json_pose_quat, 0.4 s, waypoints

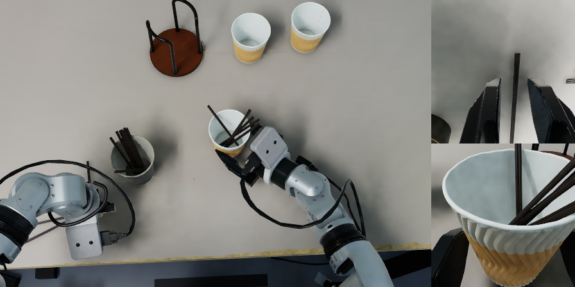R 379 -44 39, 60 76 -26, 79 -62 0, 62. L 252 199 15, 3 2 -100, -18 98 1, 21. Camera 65 -18 939, 32 0 -95, 1 -100 0
{"right": {"position": [0.379, -0.044, 0.039], "rotation": [0.266, -0.713, -0.346, -0.548], "gripper": 0.062}, "left": {"position": [0.252, 0.199, 0.015], "rotation": [0.014, -0.091, 0.996, 0.007], "gripper": 0.021}}

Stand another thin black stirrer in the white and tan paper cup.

{"right": {"gripper": 0.059}, "left": {"position": [0.250, 0.199, 0.011], "rotation": [0.011, -0.090, 0.996, 0.009], "gripper": 0.020}}
